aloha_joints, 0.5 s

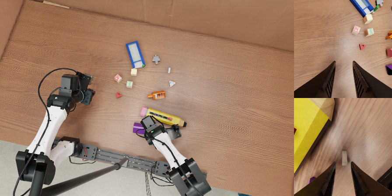R joints 45 80 33 -47 9 103, 147 -150 23, 10 -15 -98, -84 -54 0, 36. L joints 3 67 44 -41 10 8, 276 234 132, 45 -15 -88, -16 -98 8, 37. Camera 55 -100 1172, 23 5 -97, 21 -98 0
[0.052, 1.162, 0.764, -0.707, 0.166, 0.138, 0.38, 0.779, 1.404, 0.573, -0.825, 0.164, 1.790, 0.36]

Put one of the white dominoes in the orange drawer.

[0.052, 1.162, 0.764, -0.707, 0.166, 0.138, 0.39, 0.772, 1.404, 0.562, -0.825, 0.164, 1.771, 0.37]
